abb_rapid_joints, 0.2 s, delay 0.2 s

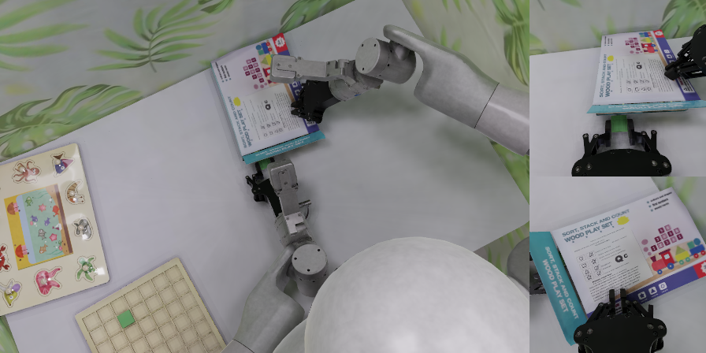R joints 39 47 -57 -86 24 39 41, 472 -155 51, 25 45 -86, 89 -45 2, 8. L joints -5 8 66 -87 -30 6 56, 395 -47 24, 89 -10 -45, -11 -99 0, 24. Camera 120 92 1124, 23 -11 -97, -44 -90 0
T_ROB_R: MoveAbsJ [39.2,47.2,-56.6,-85.9,23.8,39.2,40.5], vmax, fine, tool0;
T_ROB_R: g_MoveTo 8.1;
T_ROB_L: MoveAbsJ [-4.8,7.8,66.1,-86.8,-29.7,6.2,55.9], vmax, fine, tool0;
T_ROB_L: g_MoveTo 23.7;

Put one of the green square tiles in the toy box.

T_ROB_R: MoveAbsJ [39.0,47.0,-57.2,-85.5,23.6,39.4,40.9], vmax, fine, tool0;
T_ROB_R: g_MoveTo 9.8;
T_ROB_L: MoveAbsJ [-6.0,6.9,65.5,-85.2,-30.3,6.4,55.0], vmax, fine, tool0;
T_ROB_L: g_MoveTo 13.3;
